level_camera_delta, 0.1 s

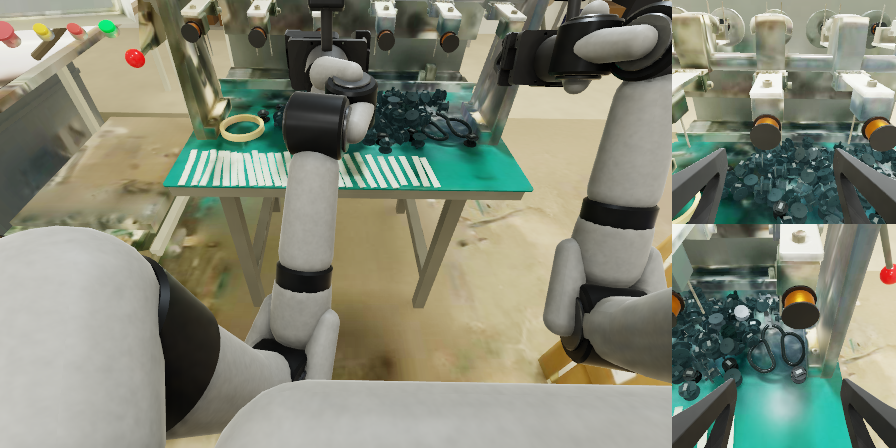R 293 197 545, 0 41 91, 100 0 0, 66. L -8 170 548, 1 -3 100, 100 -1 -1, 67. Base. Camera 420, 1 72 69, 100 -1 0

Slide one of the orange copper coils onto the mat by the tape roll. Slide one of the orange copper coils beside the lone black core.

R502497506516501501495 L496499505510500500494 B500500500
